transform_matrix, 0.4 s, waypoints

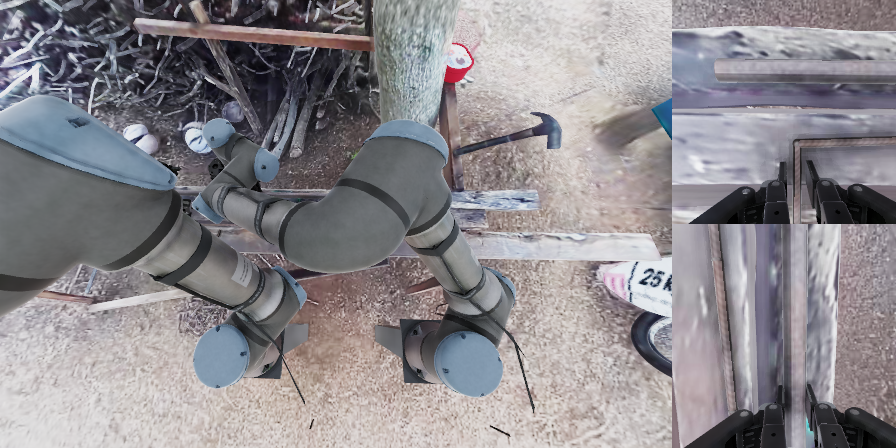R 495 316 1, 0 0 -100, 100 -1 0, 21. L 405 561 13, 1 -1 -100, 2 -100 1, 21. Camera 76 9 754, 38 2 -93, 3 -100 -2
right matrix: 0.007 1.000 0.003 0.495 1.000 -0.007 -0.003 0.316 -0.003 0.003 -1.000 0.001; gripper: 0.021
left matrix: 1.000 0.019 0.005 0.405 0.019 -1.000 -0.009 0.561 0.005 0.009 -1.000 0.013; gripper: 0.021

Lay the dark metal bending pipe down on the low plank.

right matrix: 0.018 1.000 -0.002 0.496 1.000 -0.018 -0.007 0.315 -0.007 -0.002 -1.000 -0.009; gripper: 0.000
left matrix: 1.000 0.019 -0.004 0.406 0.019 -1.000 0.001 0.561 -0.004 -0.001 -1.000 0.013
